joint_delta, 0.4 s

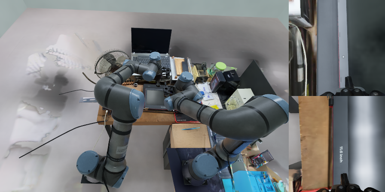R joints -62 -96 -124 -45 99 -61, 454 -167 97, 0 17 -99, 100 -1 0, 0. L joints -109 -125 -80 -61 81 71, 620 -91 97, 0 -18 -98, -100 1 0, 0. Camera -173 30 1096, 57 -1 -82, 3 -100 3

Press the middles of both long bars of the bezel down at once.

R360510615352509359542 L576656372460497577542
